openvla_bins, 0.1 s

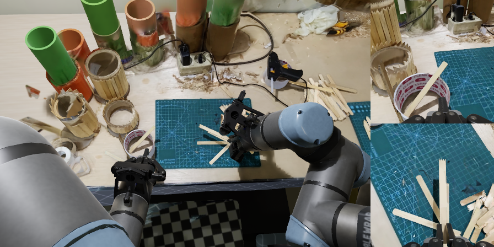R 131 45 750, -25 14 96, 45 -86 24, 8. L -104 81 730, 7 -55 83, 99 11 -2, 0. Camera 767, 3 -39 -92

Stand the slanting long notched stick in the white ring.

111 120 121 125 134 108 1 128 128 128 128 128 128 0
